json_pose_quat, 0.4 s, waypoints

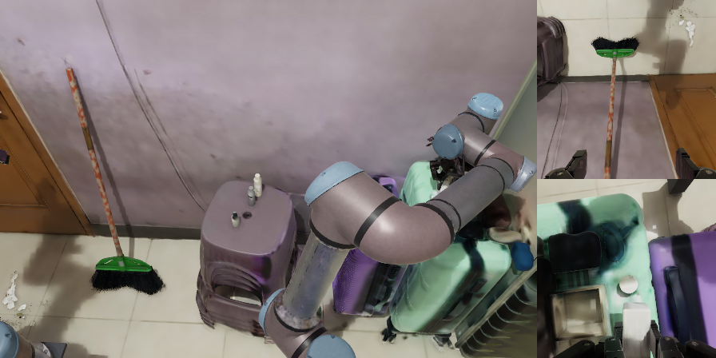R 516 -758 748, 0 0 -100, 14 99 0, 29. L 375 454 953, 52 -2 -85, 2 100 0, 88. Camera -296 -270 1717, 64 3 -77, 5 -100 0
{"right": {"position": [0.516, -0.758, 0.748], "rotation": [0.000, 0.070, 0.998, 0.001], "gripper": 0.029}, "left": {"position": [0.375, 0.454, 0.953], "rotation": [0.272, 0.011, 0.962, -0.005], "gripper": 0.088}}

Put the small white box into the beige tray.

{"right": {"position": [0.557, -0.828, 0.748], "rotation": [0.000, 0.009, 1.000, -0.001], "gripper": 0.000}}
